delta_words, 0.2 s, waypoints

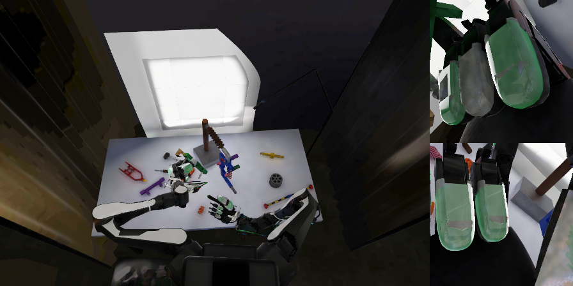R -4 1135 453, -23 -66 71, 72 -61 -33, 43, tips 44 111 75, 49 42 81, 24 79 11, 36 79 -5, 51 78 -21. L -112 1026 594, 46 -11 88, -64 65 41, 27, tips 20 -102 68, 22 -47 70, 16 -78 7, 32 -76 -5, 50 -74 -17. Camera 1306, 0 83 56, 100 0 0

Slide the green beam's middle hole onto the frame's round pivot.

R left 31 down 1 away 24 tipnear 1 cw 1 tipleft 1 open 6i500500500 L right 0 close 20t500500500i500500500
